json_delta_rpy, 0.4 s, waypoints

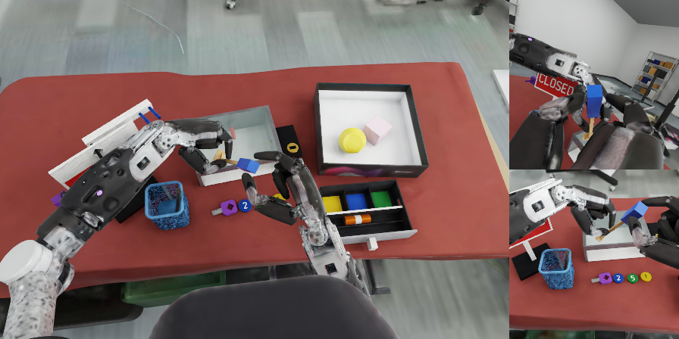R 353 -41 281, 65 76 7, 70 -63 35, 29, tips 19 13 141, 21 67 145, 4 36 88, -12 31 84, -31 31 83. L 439 2 164, -32 -60 -74, 69 -68 25, 5, tips 14 28 138, 12 58 142, 15 37 84, 30 31 80, 47 27 75. Camera 98 -6 766, 46 -7 -89, -16 -99 -1

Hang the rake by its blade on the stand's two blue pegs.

{"right": {"position": {"x": -14.4, "y": -17.7, "z": -1.8}, "rotation": {"roll": -0.1, "pitch": 0.0, "yaw": 0.1}, "grip": 0.36, "thumb": {"thumb_x": 0.0, "thumb_y": 0.6, "thumb_z": -0.1}, "index": {"index_x": 0.0, "index_y": 0.3, "index_z": 0.0}}, "left": {"grip": 0.00}}
